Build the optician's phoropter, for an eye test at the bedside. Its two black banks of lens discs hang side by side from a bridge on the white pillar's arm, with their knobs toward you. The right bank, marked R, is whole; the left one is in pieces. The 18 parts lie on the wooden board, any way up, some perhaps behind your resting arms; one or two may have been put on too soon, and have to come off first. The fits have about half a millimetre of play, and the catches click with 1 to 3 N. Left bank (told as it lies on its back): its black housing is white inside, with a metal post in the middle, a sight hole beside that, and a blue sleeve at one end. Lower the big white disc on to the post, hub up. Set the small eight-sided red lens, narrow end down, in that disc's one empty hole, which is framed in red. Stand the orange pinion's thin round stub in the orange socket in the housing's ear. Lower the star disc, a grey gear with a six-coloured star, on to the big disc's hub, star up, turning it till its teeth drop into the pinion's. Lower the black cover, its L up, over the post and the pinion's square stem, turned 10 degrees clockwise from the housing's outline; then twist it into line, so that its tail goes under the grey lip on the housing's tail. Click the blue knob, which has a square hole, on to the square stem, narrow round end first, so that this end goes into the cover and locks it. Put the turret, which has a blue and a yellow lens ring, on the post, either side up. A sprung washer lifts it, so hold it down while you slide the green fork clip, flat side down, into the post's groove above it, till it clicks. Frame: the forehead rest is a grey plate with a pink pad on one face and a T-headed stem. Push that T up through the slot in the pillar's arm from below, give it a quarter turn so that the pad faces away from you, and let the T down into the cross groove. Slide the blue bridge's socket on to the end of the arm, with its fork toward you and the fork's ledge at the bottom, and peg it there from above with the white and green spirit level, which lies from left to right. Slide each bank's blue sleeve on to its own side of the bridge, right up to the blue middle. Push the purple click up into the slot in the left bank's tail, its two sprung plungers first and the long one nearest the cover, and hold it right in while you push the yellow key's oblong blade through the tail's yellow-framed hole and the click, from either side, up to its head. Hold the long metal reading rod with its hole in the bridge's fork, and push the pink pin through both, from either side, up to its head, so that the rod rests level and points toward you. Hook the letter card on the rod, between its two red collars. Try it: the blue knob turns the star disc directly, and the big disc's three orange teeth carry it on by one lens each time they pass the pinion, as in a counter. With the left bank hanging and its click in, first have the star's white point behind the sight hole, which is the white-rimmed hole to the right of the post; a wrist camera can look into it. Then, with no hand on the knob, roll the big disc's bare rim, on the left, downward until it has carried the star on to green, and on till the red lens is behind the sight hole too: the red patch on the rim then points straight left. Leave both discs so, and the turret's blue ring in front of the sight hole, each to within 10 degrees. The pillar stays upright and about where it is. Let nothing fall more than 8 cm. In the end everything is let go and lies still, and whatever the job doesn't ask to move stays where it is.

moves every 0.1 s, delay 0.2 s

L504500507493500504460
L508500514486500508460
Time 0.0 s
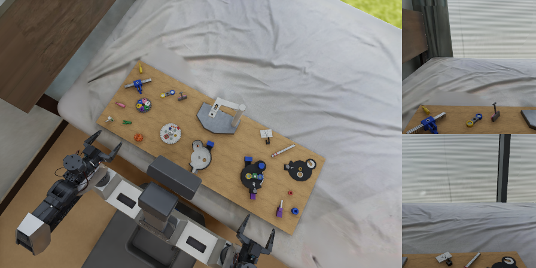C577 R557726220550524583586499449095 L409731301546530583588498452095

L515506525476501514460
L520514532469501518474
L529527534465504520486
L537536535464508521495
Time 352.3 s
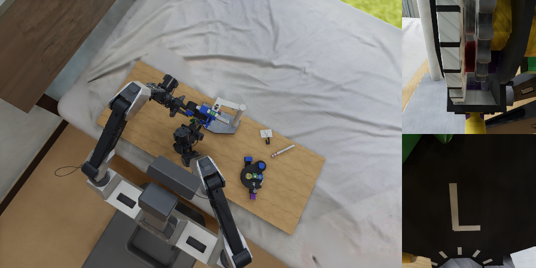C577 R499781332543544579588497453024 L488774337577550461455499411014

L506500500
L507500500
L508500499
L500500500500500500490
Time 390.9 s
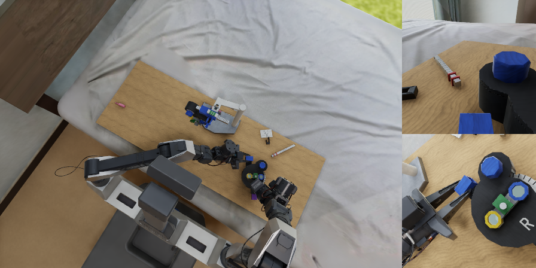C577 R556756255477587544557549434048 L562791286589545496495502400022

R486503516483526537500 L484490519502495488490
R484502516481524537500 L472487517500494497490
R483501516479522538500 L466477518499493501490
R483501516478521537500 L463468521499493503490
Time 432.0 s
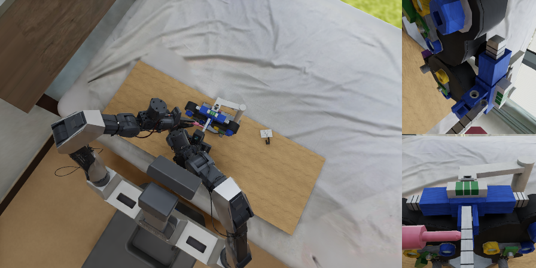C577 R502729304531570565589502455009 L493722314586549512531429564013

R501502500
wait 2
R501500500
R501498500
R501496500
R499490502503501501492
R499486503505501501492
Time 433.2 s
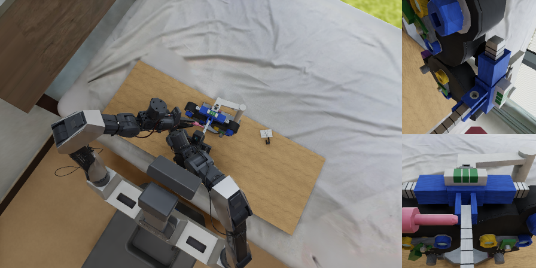C577 R502732303532572562590498456009 L493722314586549512531429564013

R500489503504501502492
R500490503504501501492
R500491503504501501492
R499492504504501502492
R499493504503501502492
R499493504503501501492
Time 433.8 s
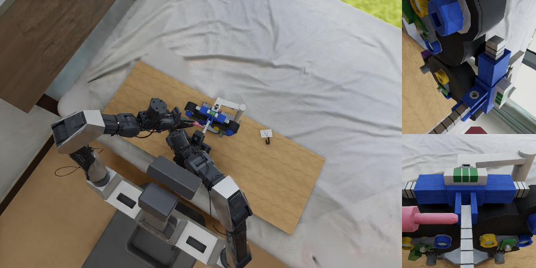C577 R502732303532571562590498456009 L493722314586549512531429564013

R499492504503501501492
R499492503503501501492
R499492503503500501492
R499492503503500502492
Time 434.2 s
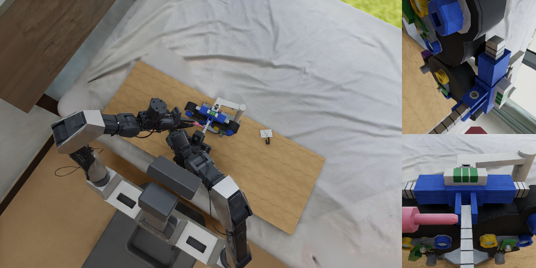C577 R502732303532571562590498456009 L493722314586549512531429564013

R499492503503501502492
R500491503503501501492
R499492503503500501492
R499494502
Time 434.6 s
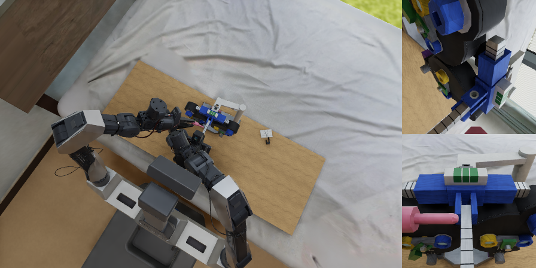C577 R502732303532571562590498456009 L493722314586549512531429564013

R499496501
R499496501
R499496501
R499498500
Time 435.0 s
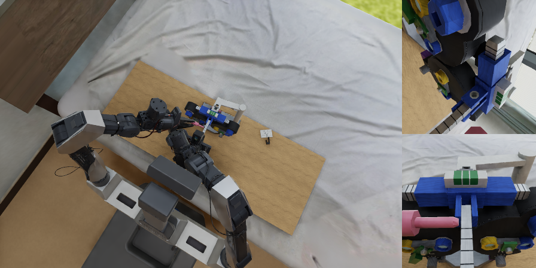C577 R502732304532571563590499456009 L493722314586549512531429564013

hold
hold
hold
hold
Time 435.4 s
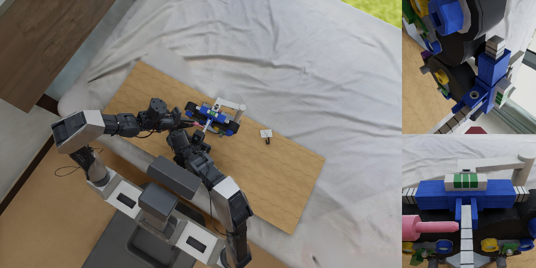C577 R502731304532570564590500455009 L493722314586549512531429564013

hold
R500501500
hold
R500502500
R499502500
R499502500
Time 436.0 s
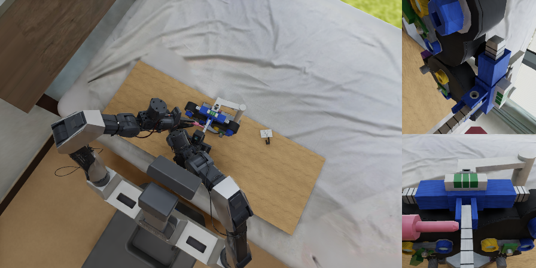C577 R502731304532570564590500455009 L493722314586549512531429564013

R499503500
R499503500
R499503500500500501492
R499502500
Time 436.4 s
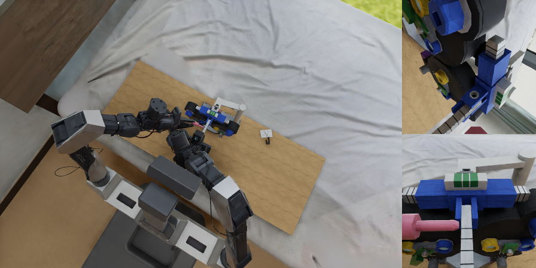C577 R502732304532570564589500455009 L493722314586549512531429564013

hold
hold
hold
R500501500
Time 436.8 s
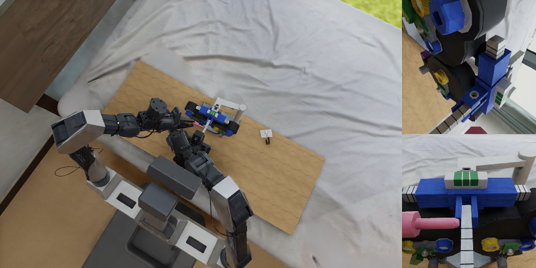C577 R502732304532570564589500455009 L493722314586549512531429564013

R500502500
R500502500
R500503501
R500502501
R500502501
hold
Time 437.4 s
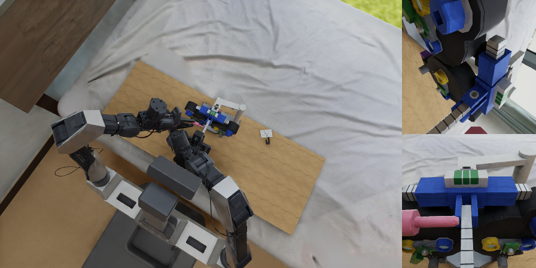C577 R502732304532570564589500455009 L493722314586549512531429564013

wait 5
L501508509
L501515518501499501490
L500516517500498503490
L501517515500499503490
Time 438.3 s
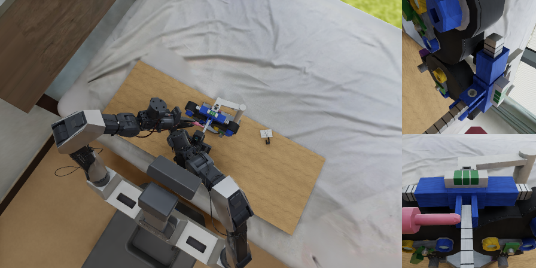C577 R502732304532570564589501455009 L493723315587548512530428563013

L502514514
L502515516500499502490
L502514513
L502511511
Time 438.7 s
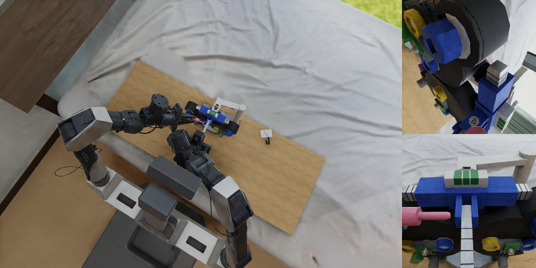C577 R502732304532570564589501455009 L494728320586550513532429563013

L501510509
L501506507
L502506506
L503506506500500501490
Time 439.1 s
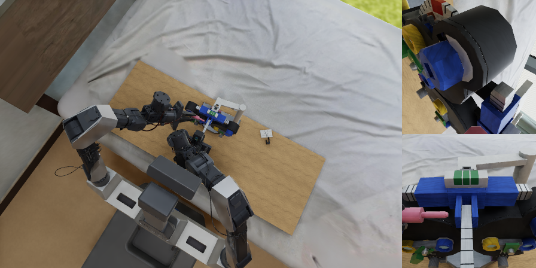C577 R502732304532570564589501455009 L494731323585551513532430563013

L504507506
L503507506
L502505504
L501503503
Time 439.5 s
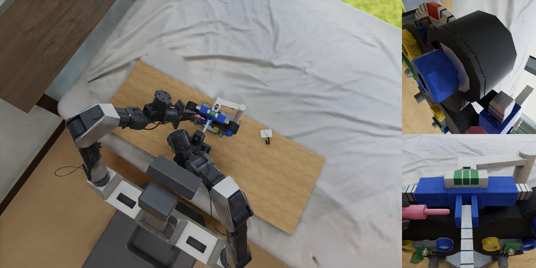C577 R502732304532570564589501455009 L495732325585551514532429563013

L501502502
L500502501
L500502501
hold
hold
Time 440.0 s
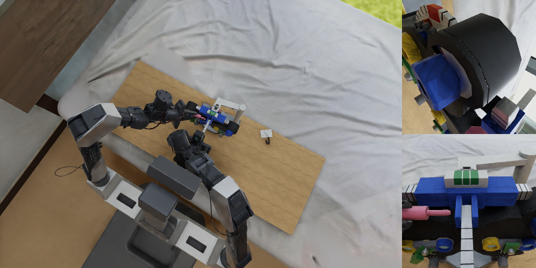C577 R502732304532570564589501455009 L495734325585552513533430563013

hold
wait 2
R500500500499501500492 L501500500
R500499500498501501492 L502500500501499500490
L503499500
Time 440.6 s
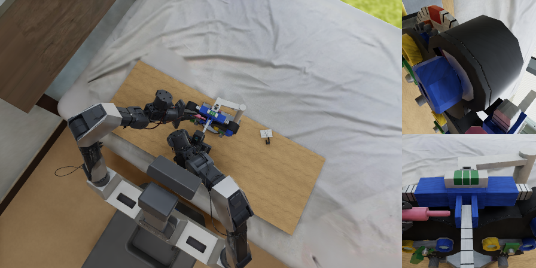C577 R502732304531570564589501455009 L495734325584552513533430563013

R500500499498500501492 L503499499
L502500498
L501500498
L501501498
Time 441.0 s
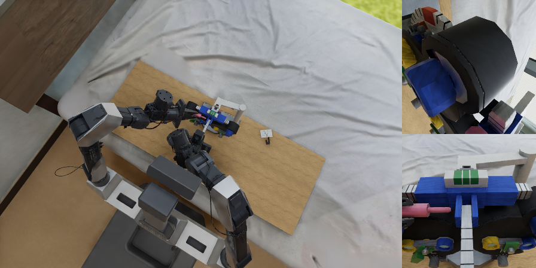C577 R502732304531571563589501455009 L496734326584551515532429563013

L501501498
L501501498
hold
hold
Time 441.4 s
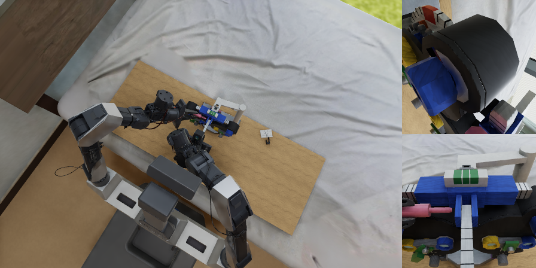C577 R502732304531572562589501455009 L496734326584552515532429563013

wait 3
L501500500
L502500499
L502501499
L503500499
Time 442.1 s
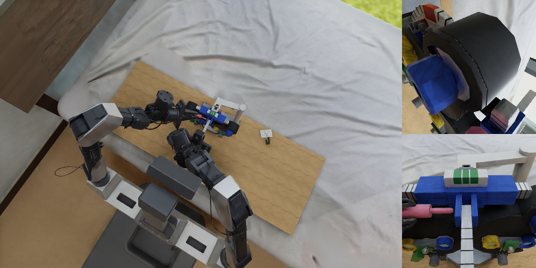C577 R502732304530572562589501455009 L496734325584552515533429563013

L503500499
L504499499
L504499499
L504499498
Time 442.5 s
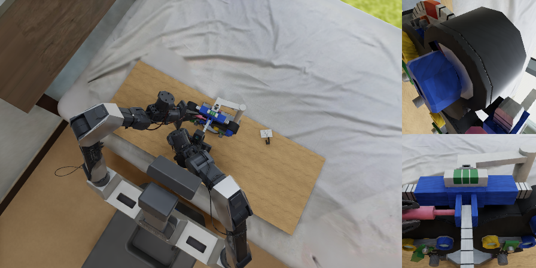C577 R502732304531572562589501455009 L497734325584552515533429563013

L505499497
L500500500500500500490
hold
hold
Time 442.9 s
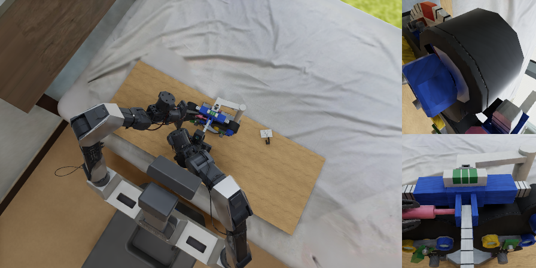C577 R502732304531572562589501455009 L497735325584553516532429563013

hold
L500499501
L499498502
L499498502
L499497502500501499490
L500497500
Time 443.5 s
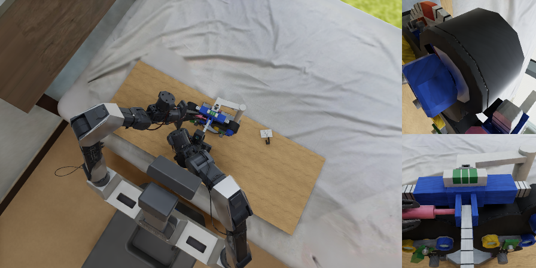C577 R502732304531572562589501455009 L497735325584552515533430563013

L501498499
L502499499
L502500499
L503500498
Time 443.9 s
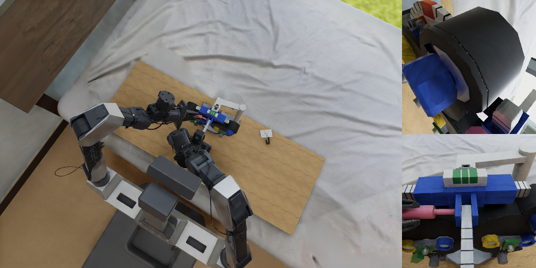C577 R502732304531572562589501455009 L497734325584552514533430563013

L504499498
L504499498
L505500497
L506499497
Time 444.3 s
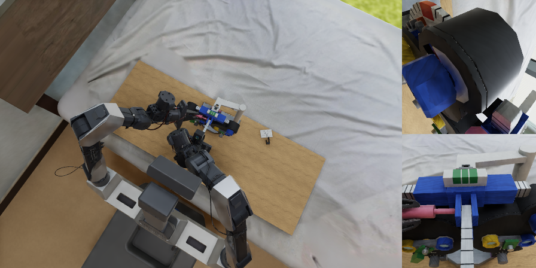C577 R502732304531572562589501455009 L497735325584552515533429563013

L500500500500500500490
hold
hold
hold
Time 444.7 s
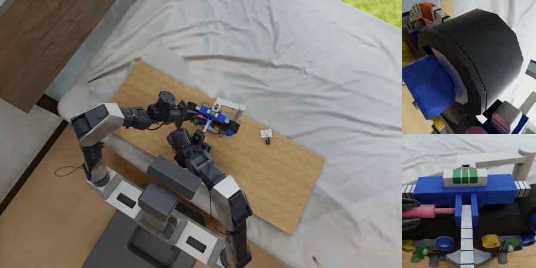C577 R502732304531572562589501455009 L497735326583553516533429563013

L500499500
L499499500499500499490
L499498500
L498498500500500498490
hold
L499499499
L500499499
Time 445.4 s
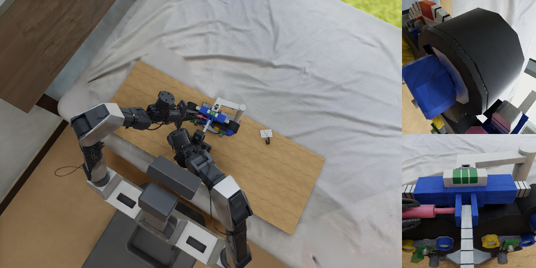C577 R502732304531572562589501455009 L497735325584551515532429563013

L500498498
L500498497
L500498497
L500498497
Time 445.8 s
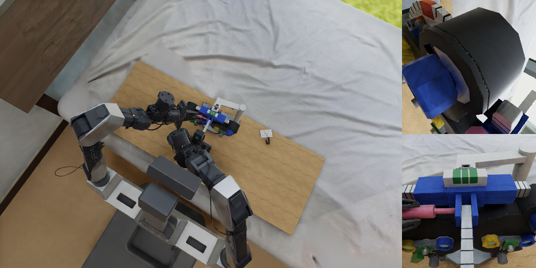C577 R502732304531572562589501455009 L497735325585551515531429563013

L500498497
L500498497
L501498498
L501499498
hold
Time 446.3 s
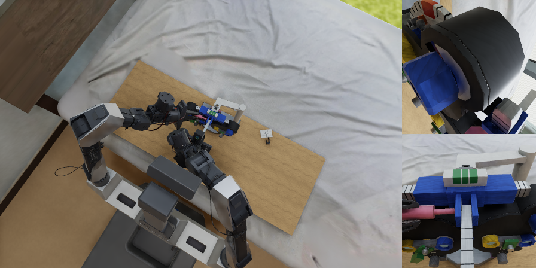C577 R502732304531572562589501455009 L497734325584551516531429563013

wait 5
L500499499
hold
L499499500
L498499501
L498499501
L498499502
L498499501
L498499501
L499499501
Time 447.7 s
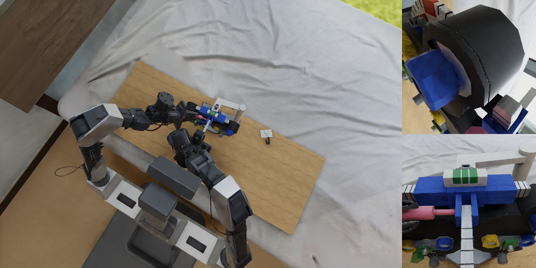C577 R502732304531572562589501455009 L497734324585551515531429563013

L500499501
L499499500
hold
hold
hold
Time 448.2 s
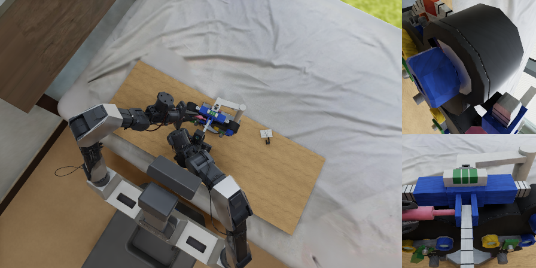C577 R502732304531572562589501455009 L497734324585551515531429563013

hold
hold
hold
L499501501
hold
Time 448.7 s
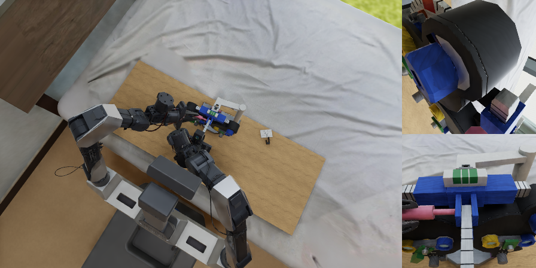C577 R502732304531572562589501455009 L497733324585551515531429563013

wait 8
L500501502
L501501502
L502502502500500501490
L502501502
L503501502501501501490
L504501501
L505501500
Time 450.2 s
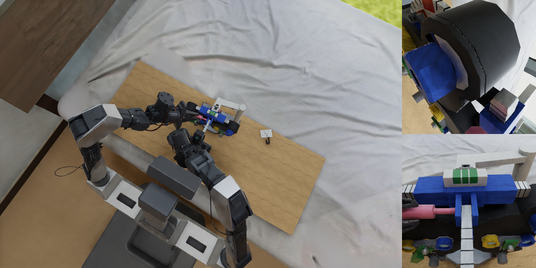C577 R502732304531572562589501455009 L497733324584551515532429563013

L505501499
L505501499
L505501499500499500490
L505502499
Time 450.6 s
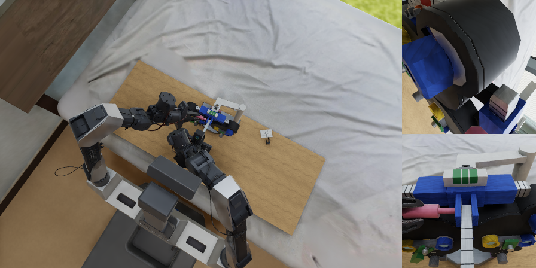C577 R502732304531572562589501455009 L498733323584552514533429563013

L506501499
L505502499
L505501499
L504501500
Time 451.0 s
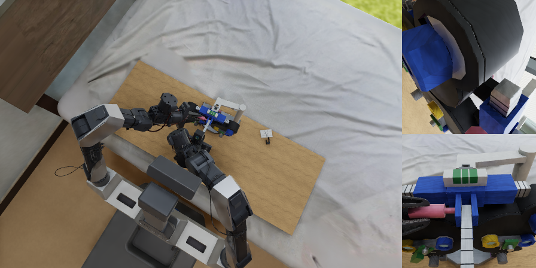C577 R502732304531572562589501455009 L500733323584552515533429563013

L505501500
L505501499
L505501499
L504501500
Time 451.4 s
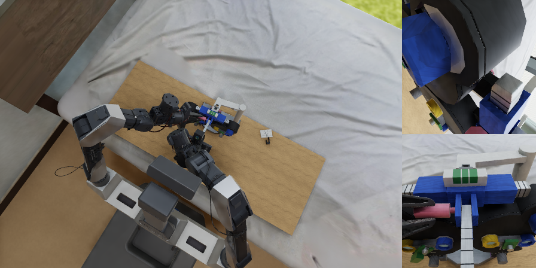C577 R502732304531572562589501455009 L501733322584552515533429563013

L504501500
L503502500
L500500500
hold
